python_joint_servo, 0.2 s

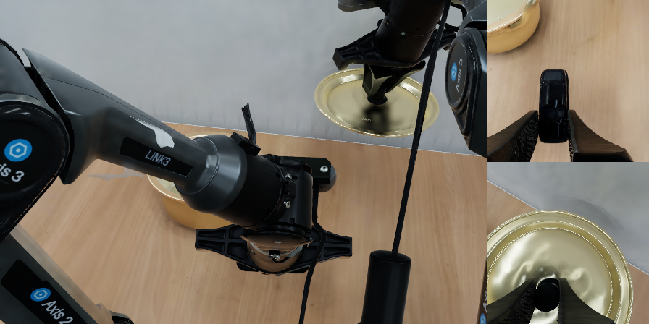R joints 6 112 -102 9 65 -24, 458 -50 173, 33 20 -92, 51 -86 0, 22. L joints -50 75 -26 46 37 -91, 222 54 63, 52 7 -85, 13 -99 0, 28. Camera -269 -5 590, 77 15 -62, 19 -98 0
right.servo_j([0.103, 1.953, -1.787, 0.159, 1.140, -0.413])
right.gripper.move(0.022)
left.servo_j([-0.873, 1.305, -0.448, 0.805, 0.654, -1.596])
left.gripper.move(0.028)

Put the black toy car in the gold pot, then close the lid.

right.gripper.move(0.000)
left.servo_j([-0.922, 1.206, -0.573, 0.639, 0.874, -1.450])
left.gripper.move(0.000)
